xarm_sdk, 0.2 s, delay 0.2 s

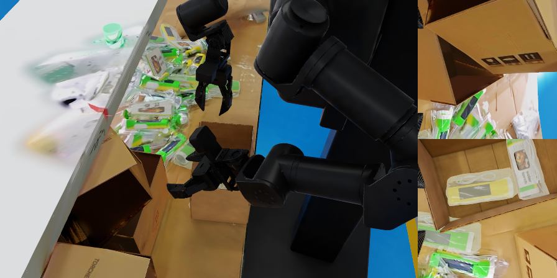R 223 0 234, 3 20 -98, 100 -4 2, 53. L 239 276 256, 81 -13 -58, -16 -99 0, 95. Camera -46 796 1082, 21 -61 -76, -94 -33 0
right.set_servo_cartesian([222.5, 0.0, 233.9, 178.8, -11.4, 88.2])
right.set_gripper_position(476)
left.set_servo_cartesian([238.5, 276.5, 256.3, -179.7, -54.6, -9.3])
left.set_gripper_position(850)

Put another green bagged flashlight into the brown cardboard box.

right.set_servo_cartesian([254.3, -44.0, 223.9, 177.2, -11.2, 83.6])
right.set_gripper_position(480)
left.set_servo_cartesian([238.5, 276.5, 256.3, -179.6, -54.6, -9.4])
